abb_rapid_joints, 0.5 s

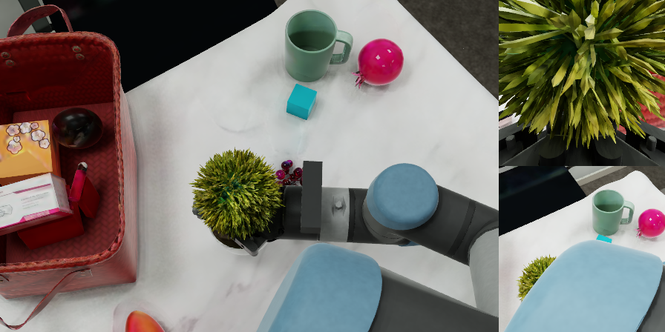R joints -243 -77 128 -61 -22 -172, 445 -70 159, 66 75 -6, 75 -66 0, 1. Camera 174 64 1003, 31 -24 -92, -61 -79 0
MoveAbsJ [-242.7,-76.5,128.4,-60.8,-21.6,-171.9], vmax, fine, tool0;
g_MoveTo 1.2;

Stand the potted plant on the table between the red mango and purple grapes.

MoveAbsJ [-243.3,-76.5,131.0,-58.7,-23.1,-176.1], vmax, fine, tool0;
g_MoveTo 0.0;
